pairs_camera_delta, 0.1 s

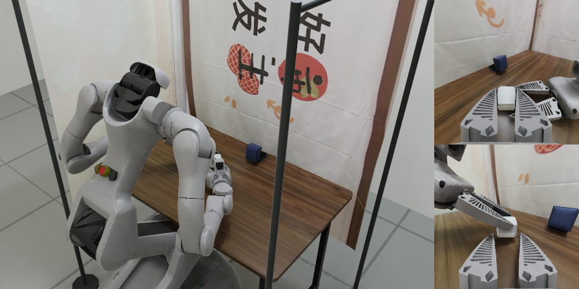R -5 104 2020, -9 -28 96, 100 -5 8, 68. L -10 53 2015, 83 41 37, 9 56 -82, 51. Camera 1244, 0 -83 -56

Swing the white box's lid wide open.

R: position x=+0 y=-1 z=+2 rotation rx=+0.0 ry=-0.3 rz=-0.2 grip=+1 | L: position x=+0 y=+0 z=+0 rotation rx=+0.0 ry=+0.0 rz=+0.0 grip=-4
